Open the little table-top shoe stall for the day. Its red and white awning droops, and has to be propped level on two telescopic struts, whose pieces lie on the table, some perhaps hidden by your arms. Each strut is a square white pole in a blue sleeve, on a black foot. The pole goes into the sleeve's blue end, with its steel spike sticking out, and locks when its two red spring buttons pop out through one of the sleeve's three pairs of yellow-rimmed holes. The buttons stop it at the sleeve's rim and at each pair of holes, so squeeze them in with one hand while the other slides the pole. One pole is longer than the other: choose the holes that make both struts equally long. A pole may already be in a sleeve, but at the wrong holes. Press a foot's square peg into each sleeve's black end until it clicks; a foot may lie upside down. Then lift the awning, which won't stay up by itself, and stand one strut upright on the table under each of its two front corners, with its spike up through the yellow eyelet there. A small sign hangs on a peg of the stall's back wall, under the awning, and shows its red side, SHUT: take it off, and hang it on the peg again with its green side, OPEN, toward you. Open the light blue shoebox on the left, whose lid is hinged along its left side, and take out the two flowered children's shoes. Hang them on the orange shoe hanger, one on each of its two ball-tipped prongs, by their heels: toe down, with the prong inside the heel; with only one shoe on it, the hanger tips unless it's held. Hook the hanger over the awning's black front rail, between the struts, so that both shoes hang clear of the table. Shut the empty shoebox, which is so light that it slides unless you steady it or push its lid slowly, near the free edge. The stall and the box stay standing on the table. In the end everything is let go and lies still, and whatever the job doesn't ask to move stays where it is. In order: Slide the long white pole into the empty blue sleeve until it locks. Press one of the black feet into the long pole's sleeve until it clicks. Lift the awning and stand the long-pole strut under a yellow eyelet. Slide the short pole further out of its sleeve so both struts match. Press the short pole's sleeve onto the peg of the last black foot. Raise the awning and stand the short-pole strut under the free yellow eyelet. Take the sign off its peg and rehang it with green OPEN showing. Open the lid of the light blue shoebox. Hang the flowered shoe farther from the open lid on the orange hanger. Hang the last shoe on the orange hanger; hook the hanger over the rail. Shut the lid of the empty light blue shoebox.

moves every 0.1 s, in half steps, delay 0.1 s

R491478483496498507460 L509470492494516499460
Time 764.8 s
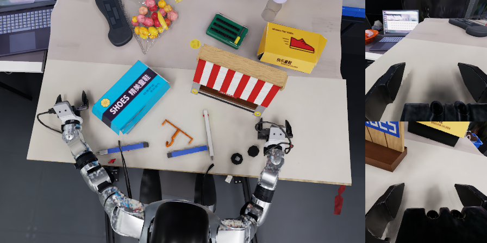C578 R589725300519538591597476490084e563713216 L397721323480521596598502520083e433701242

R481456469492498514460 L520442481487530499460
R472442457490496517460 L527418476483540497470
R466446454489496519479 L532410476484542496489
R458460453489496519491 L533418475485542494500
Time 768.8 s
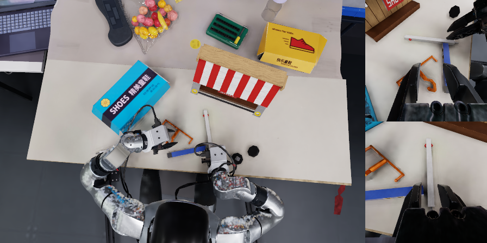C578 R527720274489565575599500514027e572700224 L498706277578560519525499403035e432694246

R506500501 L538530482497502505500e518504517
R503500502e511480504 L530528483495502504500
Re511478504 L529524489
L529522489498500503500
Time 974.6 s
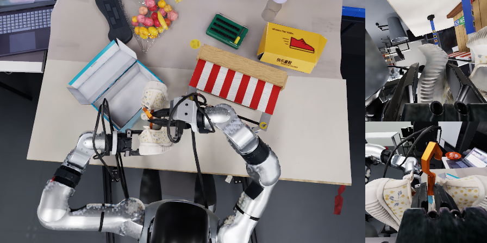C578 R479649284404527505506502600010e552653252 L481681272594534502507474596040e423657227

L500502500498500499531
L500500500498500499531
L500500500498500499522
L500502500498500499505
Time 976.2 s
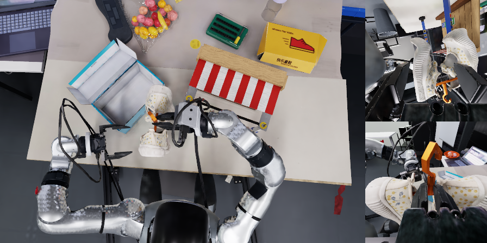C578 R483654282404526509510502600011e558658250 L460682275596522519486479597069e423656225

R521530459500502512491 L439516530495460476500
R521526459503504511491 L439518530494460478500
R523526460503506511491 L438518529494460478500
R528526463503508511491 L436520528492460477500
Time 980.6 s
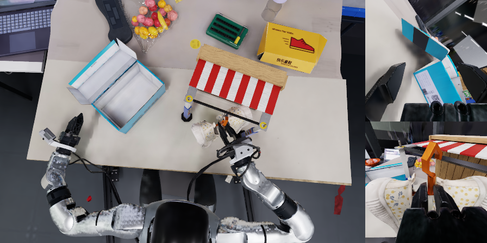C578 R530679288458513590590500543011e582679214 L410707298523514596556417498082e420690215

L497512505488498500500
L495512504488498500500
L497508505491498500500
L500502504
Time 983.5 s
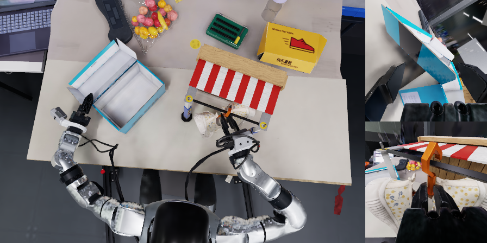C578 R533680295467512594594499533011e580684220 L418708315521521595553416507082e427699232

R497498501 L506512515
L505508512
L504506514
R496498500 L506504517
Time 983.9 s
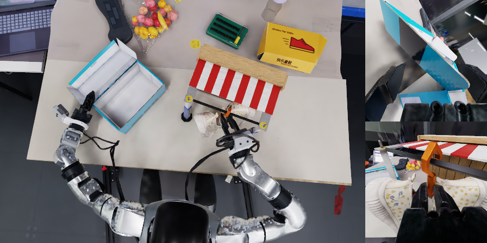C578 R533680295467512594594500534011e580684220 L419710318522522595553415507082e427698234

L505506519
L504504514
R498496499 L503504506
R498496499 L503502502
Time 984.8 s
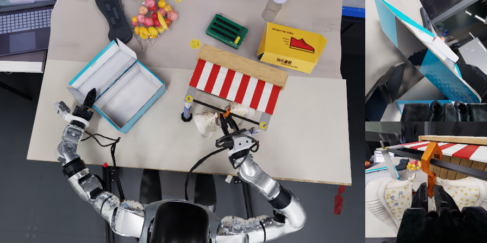C578 R532680295466512593594499534011e580684221 L419710320522523595553416508082e428697237

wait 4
R500506500
R501512503
R501512503
R501516503
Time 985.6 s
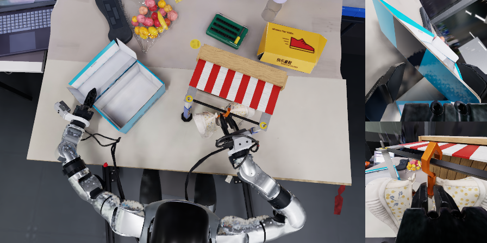C578 R532680295466511593594499534011e580685220 L419710320522523595554416508082e428697237

R501520503
R501518503
R502512501
R502508501
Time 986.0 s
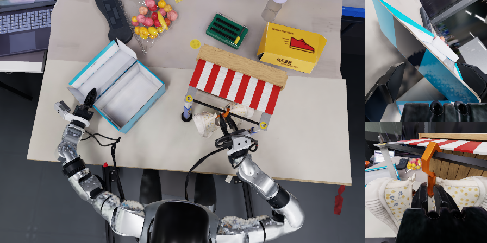C578 R532682296466511593594499534011e580686220 L419710320522523595554416508082e428697237

R502506501
R502506501
R500506500
R500506500
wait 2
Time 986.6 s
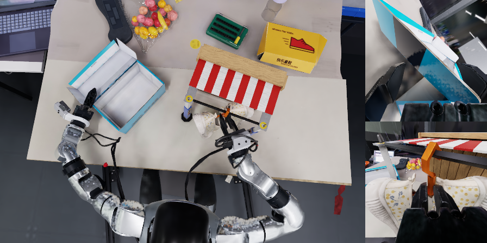C578 R532682296466511593594499534011e580686220 L419710320522523595554416508082e428697237

hold
R500502500498500499516
R500502500498500499516
R500504500498500499513
R501506498
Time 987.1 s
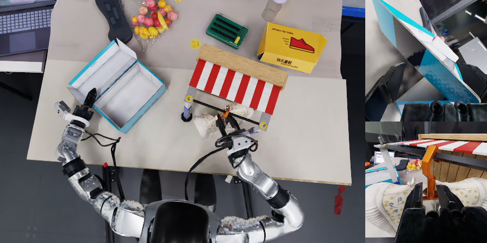C578 R532682296466510593594500534024e580686220 L419710320522523595554416508082e428697237

R501506498
R500506500
hold
L496492503503504506500
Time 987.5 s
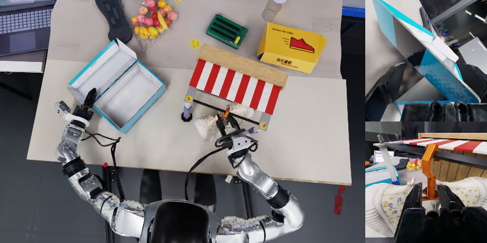C578 R532682296466511593594499534025e580686220 L419710320522523595554416508082e428697237

L494484503508506514500
L490484501513508521500
L491486500514510524500
R505500487499498502500 L491482500517512528500
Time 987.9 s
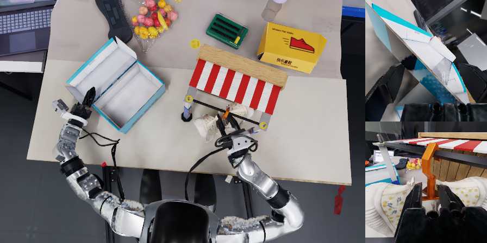C578 R532683296466511593594499534025e580686219 L419706321525517595562421498082e427695237

R510498474499496502500 L492480498516512529500
R511490465502494501500 L495478497517512530500
R507480463506492501500 L497478496517512530500
R507480463506492501500 L496476495518512533488
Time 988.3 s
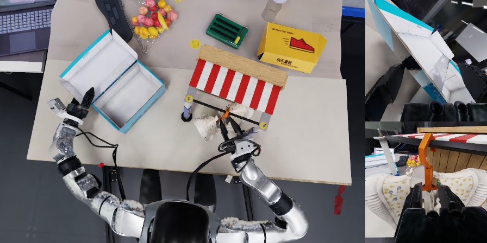C578 R535684291465514593593500536025e581683213 L418701320530511595573434484082e426692237

R507480463505492503500 L497476494518512533488
R508476461505486503500 L498474492516514532492
R508476461506482501500 L500474491517514530500
R511472460507474499500 L500470488517514530489
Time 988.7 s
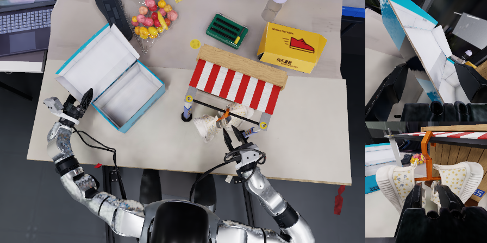C578 R537685284460515591592501540025e582680205 L419696319536507593581449472071e425690237

R513470461509470500500 L503468486517514530489
R517476461505468498500 L505462482519514531494
R520482461504468497500 L510464478519514531500
R515488469502474497500 L516464475520516530494
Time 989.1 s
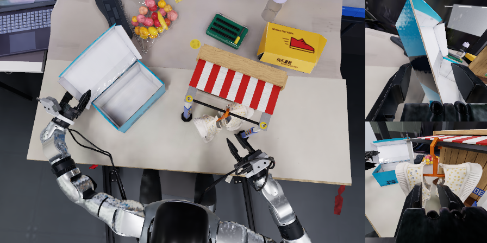C578 R538682277444512582583503556025e581680196 L420690317544504590585467460061e423688236

R513494477501482498500 L519462470520516530494
R507498488501492498500 L526464466520514530500
R506500494 L531468462520514530500
L534474460523514529500
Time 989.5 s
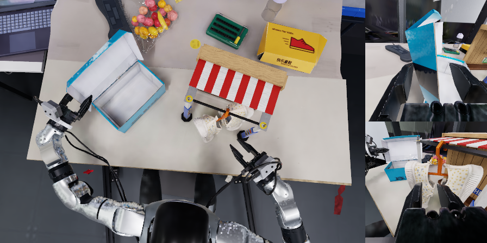C578 R540680273436512576577501564025e580681193 L425686311553504585584489448056e422687231

L532478459525512528500
R503504499 L532488456525512528500
R503504499 L529500457525510530500
L524510458525510530514
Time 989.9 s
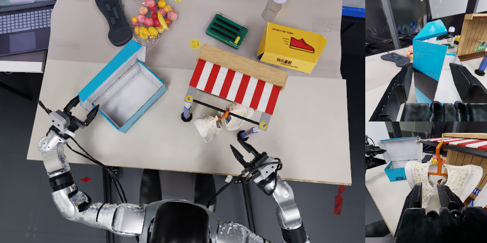C578 R540680273436512576577501564025e580681193 L431684304559503581580507441056e421689224

L522520462524510532514
L515530465521508532509
L513540468520508534500
L508544474520506534514
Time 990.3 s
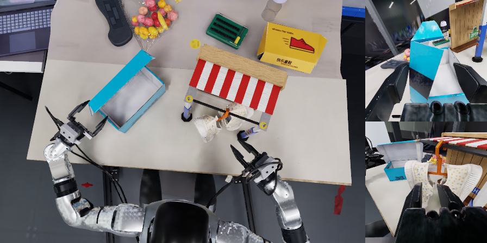C578 R540681273436512576577502564025e580681193 L436688298565504576572529437069e421693220

L506548478517506535514
L499554481514502536508
L497552485515500534500
L495554488515500534500
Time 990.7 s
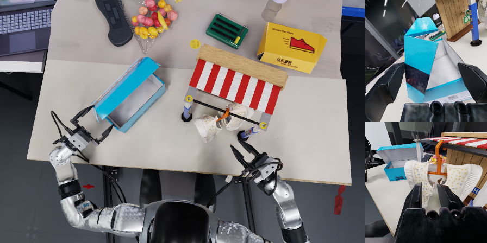C578 R540681273436512576577502564025e580681193 L438696294567509574560552439082e423697218

L495554493514500533500
L494556494511502529500
L493560496509502528500
L490570494503500527500
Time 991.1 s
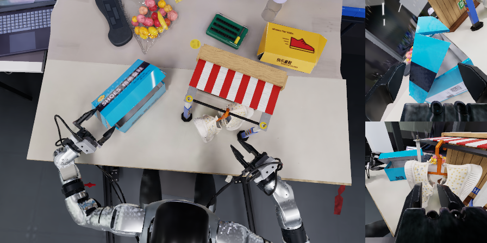C578 R540681273436512576577502564025e580681193 L438699294567509574550568446082e425700219

L488586489494500527500
L479584472485500519500
L470584460474498513500
L468520463
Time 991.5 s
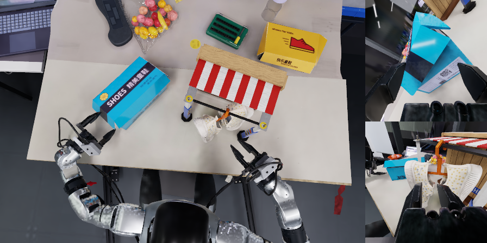C578 R540681273436512576577502564025e580681193 L437709291567518572539575446082e426702222

L475504479
L478504483
L479504481
L477506480
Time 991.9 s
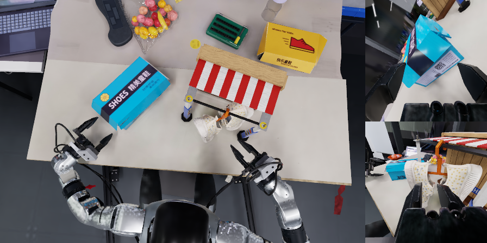C578 R540681273436512576577502564025e580681193 L434710287567518572538575446082e426701220

L479506481
L479506484
L478506483
L478506483
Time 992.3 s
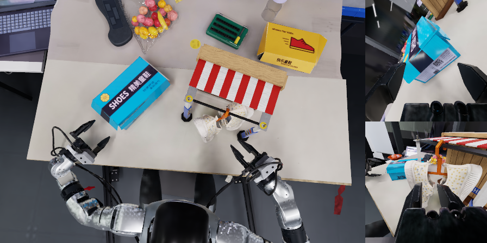C578 R540681273436512576577502564025e580681193 L432710285567518572538575446082e426701219

L483506486e491486492
L487506490e491486492
L494508494
L495510497
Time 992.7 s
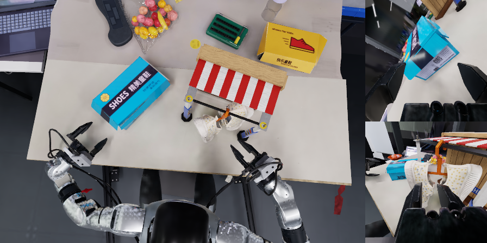C578 R540681273436512576577502564025e580681193 L430709284566518573538575446082e425699219

L493508496
L493508496
L493506496
L497504498
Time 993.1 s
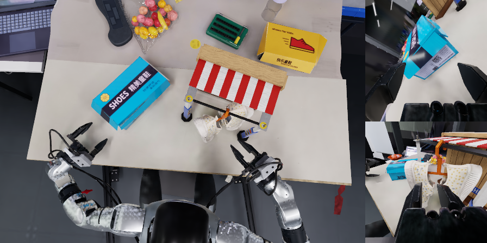C578 R540681273436512576577502564025e580681193 L430710284566518573539575446082e425699218

hold
hold
hold
hold
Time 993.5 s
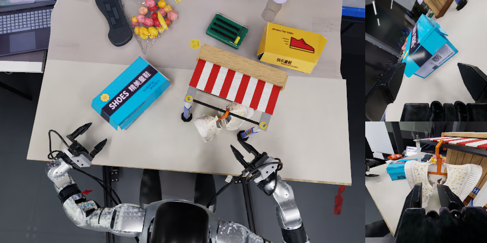C578 R540681273436512576577502564025e580681193 L429710283565519573540574446082e425699218

hold
hold
hold
hold
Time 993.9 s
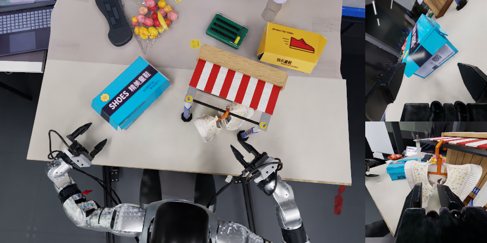C578 R540681273436512576577502564025e580681193 L429710283565519573540574446082e425699218

hold
hold
hold
hold
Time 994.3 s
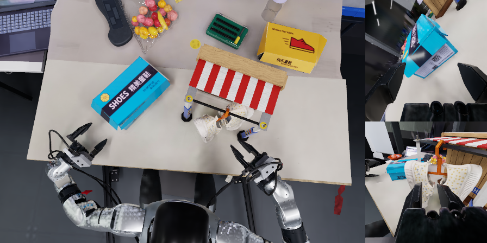C578 R540681273436512576577502564025e580681193 L429710283565519573539574446082e425699218

hold
hold
hold
hold
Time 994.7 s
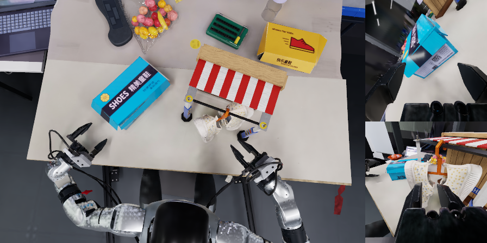C578 R540681273436512576577502564025e580681193 L429710283565519573539574446082e425699218

done
